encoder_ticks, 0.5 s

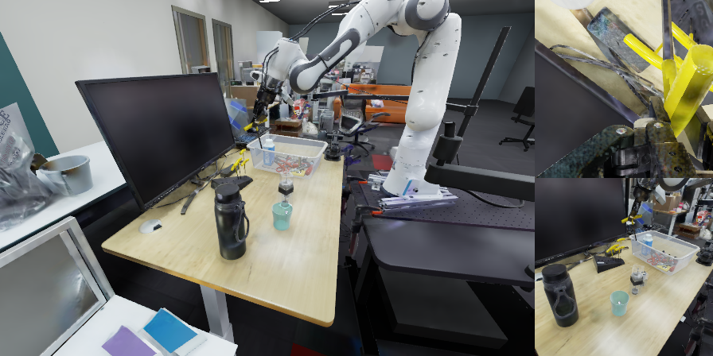R joints -30 7 28 -121 -18 153 -18, 664 -36 297, 43 -12 -90, -39 87 -30, 17. Camera 452 903 531, 14 -87 -47, -99 -16 0
1706,2126,2368,667,1846,3787,1846,17

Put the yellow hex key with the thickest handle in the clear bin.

1688,2085,2329,595,1726,3724,1763,0
